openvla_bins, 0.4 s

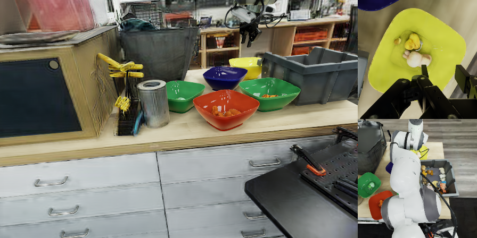R 360 -406 1111, -2 69 72, -49 -64 59, 43. Camera 402, -7 -87 -49

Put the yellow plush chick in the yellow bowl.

done
